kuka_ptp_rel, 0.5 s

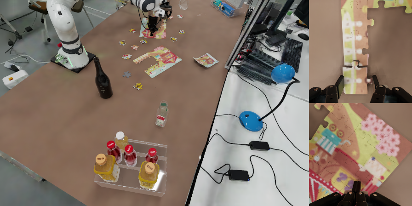R joints 55 39 8 -104 -6 144 4, 300 49 16, -1 1 -100, 88 -47 -1, 0. L joints -22 8 -10 -163 18 171 19, 289 324 16, 0 1 -100, -92 -39 -1, 54. Camera 851 -1140 873, -20 53 -82, 90 44 6

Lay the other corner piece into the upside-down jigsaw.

R: GRIP(0.4)
L: PTP_REL {A1 -0.39, A2 0.20, A3 0.36, A4 0.06, A5 0.16, A6 0.10, A7 -0.20}
L: GRIP(14.8)
